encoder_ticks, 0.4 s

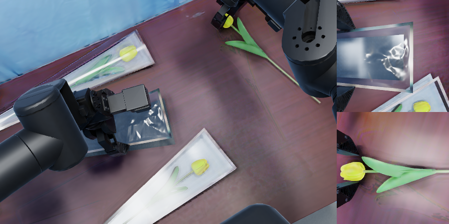R joints -79 -19 108 -24 105 -57 -28, 561 -318 19, 10 4 -99, -36 93 0, 50. L joints -82 30 -105 -102 32 47 -40, 408 29 63, -6 -27 -96, -98 21 0, 96. Camera 162 28 1090, 22 -10 -97, -43 -90 0
1154,1833,3273,1777,3245,1399,1730,50,1117,2393,855,889,2418,2583,1587,96

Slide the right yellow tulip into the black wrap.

1155,1829,3272,1771,3244,1399,1734,51,1115,2394,858,887,2418,2587,1588,84
